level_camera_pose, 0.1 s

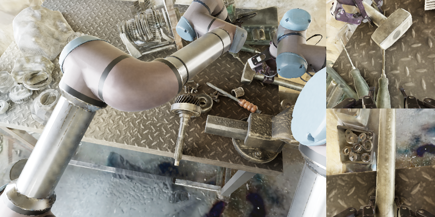R 366 758 599, 4 99 11, -32 12 -94, 31. L 236 707 737, 44 90 7, -81 43 -41, 41. Camera 781, -6 85 53, 100 7 0
R592690400504599511468512406031 L559677434544590507419543459041

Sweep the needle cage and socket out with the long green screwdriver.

R592691400504599511468512406000 L559678435544590507419542459042
